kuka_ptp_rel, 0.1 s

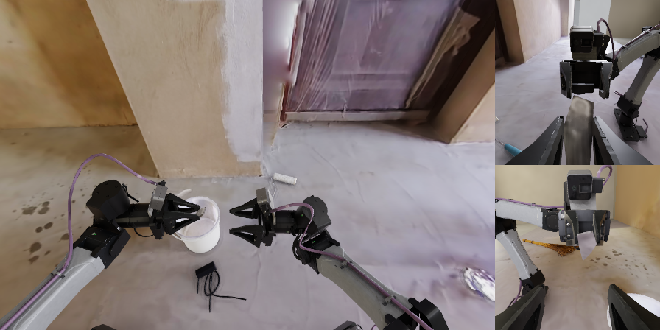R joints 25 73 45 43 -66 17, 229 -30 363, -3 99 10, 100 3 -5, 51. L joints -17 68 56 10 70 -1, 241 68 385, 4 -100 -1, -100 -4 5, 23. Camera -74 -69 878, 69 1 -72, -1 -100 -2

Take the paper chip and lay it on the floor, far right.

R: PTP_REL {A1 0.08, A2 0.00, A3 -0.03, A4 -0.06, A5 0.09, A6 -0.06}
R: GRIP(49.6)
L: PTP_REL {A1 -2.32, A2 1.21, A3 0.03, A4 2.25, A5 -1.18, A6 -0.78}
L: GRIP(18.2)
